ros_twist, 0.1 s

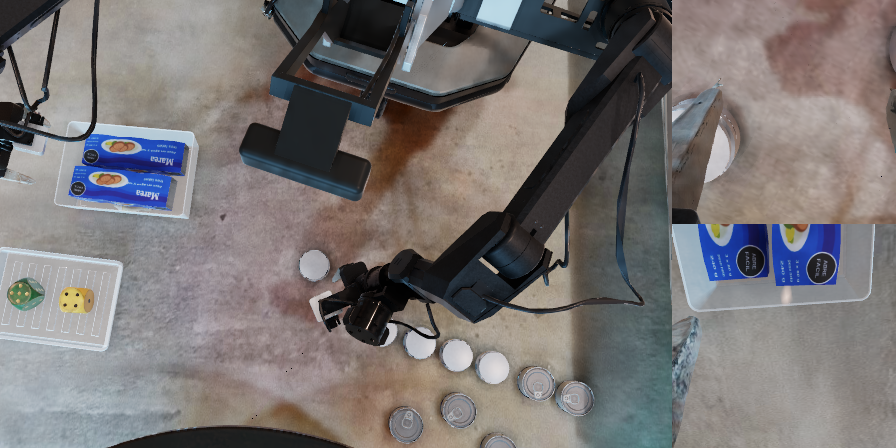R 327 -523 204, -5 29 -95, 99 17 0, 93. L 394 75 77, 26 -28 -92, -75 -66 -1, 84. Camera 434 66 1144, -16 -5 -99, -32 95 0

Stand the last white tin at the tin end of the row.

right_twist: {linear: {x: 0.000, y: 0.000, z: 0.000}, angular: {x: 0.00, y: 0.00, z: 0.00}}
right_gripper: {position: 0.093}
left_twist: {linear: {x: -0.043, y: -0.073, z: -0.003}, angular: {x: -0.08, y: 0.01, z: -0.06}}
left_gripper: {position: 0.085}
